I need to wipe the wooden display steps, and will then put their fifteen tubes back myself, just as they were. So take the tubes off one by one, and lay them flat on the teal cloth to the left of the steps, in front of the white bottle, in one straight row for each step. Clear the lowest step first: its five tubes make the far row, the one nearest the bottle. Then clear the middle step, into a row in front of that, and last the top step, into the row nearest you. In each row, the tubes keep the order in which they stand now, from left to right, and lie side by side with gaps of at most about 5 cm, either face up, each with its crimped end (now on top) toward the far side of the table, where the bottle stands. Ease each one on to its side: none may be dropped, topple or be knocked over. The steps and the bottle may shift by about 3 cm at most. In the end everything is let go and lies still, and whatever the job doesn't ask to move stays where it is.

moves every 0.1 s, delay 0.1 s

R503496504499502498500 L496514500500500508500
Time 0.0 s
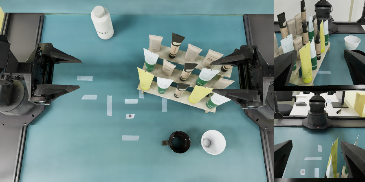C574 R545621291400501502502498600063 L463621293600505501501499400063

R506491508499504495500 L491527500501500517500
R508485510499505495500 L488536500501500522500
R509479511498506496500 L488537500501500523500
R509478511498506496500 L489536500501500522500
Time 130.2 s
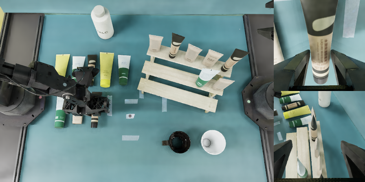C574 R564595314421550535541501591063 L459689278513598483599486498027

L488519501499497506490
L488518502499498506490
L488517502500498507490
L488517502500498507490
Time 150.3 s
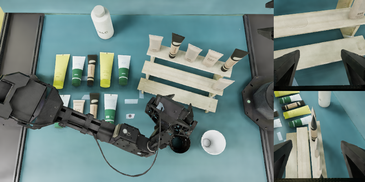C574 R564595314421550535541501591063 L536664286554544572583488445054

L544473503520507490500
L540473506518506490500
L530474507514504491500
L525476507512504491500
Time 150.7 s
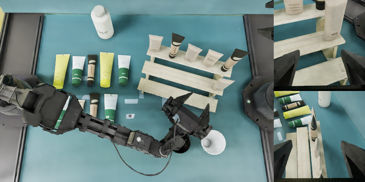C574 R564595314421550535541501591063 L550662287563523574577497436054

L522477506512504491500
L520478505511504492500
L517478505509504492500
L511477503505502493500
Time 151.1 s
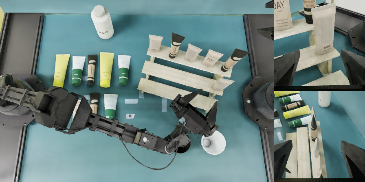C574 R564595314421550535541501591063 L556662289567509573574503432054

L509479503502501494500
L508480504500500495500
L508480505500500495500
L508481506500500496500
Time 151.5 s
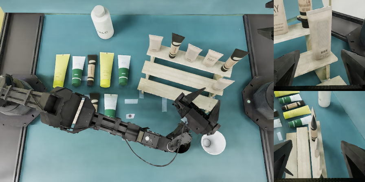C574 R564595314421550535541501591063 L559662290568506573573503431054

L508481507500500496500
L507480505500500496500
L505480503500500495500
L503478501500500495500
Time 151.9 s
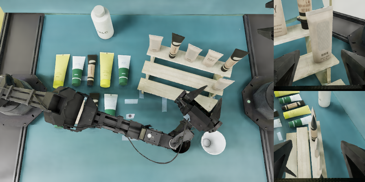C574 R564595314421550535541501591063 L560663292568506573573504432054

L503478500500500495500
L503477500500500495500
L502477500499500495500
L501481500499500496500
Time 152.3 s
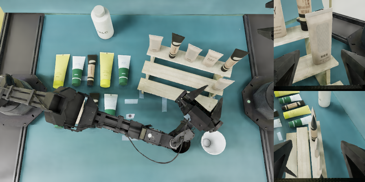C574 R564595314421550535541501591063 L561663292568505573573503431054

L501483501500500497500
L501484501
L500486501
L500492500
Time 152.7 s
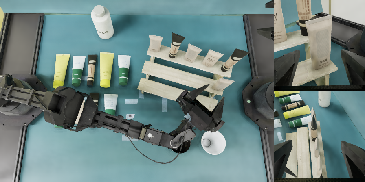C574 R564595314421550535541501591063 L561660292569504573573502431054

L500497500
hold
hold
L506505507
L510508512500499499500
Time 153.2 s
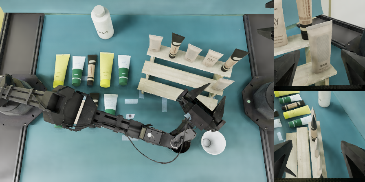C574 R564595314421550535541501591063 L561657292569503573573501431054

L511514514
L510524513501499503500
L509523509501500503500
L508522506500501503500
